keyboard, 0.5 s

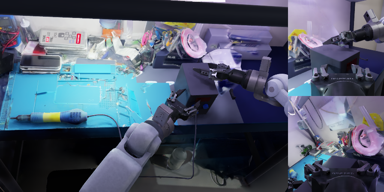R 307 707 691, -84 26 48, 54 42 73, 96. L 279 734 571, 63 19 75, 77 0 -64, 65. Camera 864, 12 80 60, 99 -14 0

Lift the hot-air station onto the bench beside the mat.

R> d10 f9 x6 L> d10 f9 x11
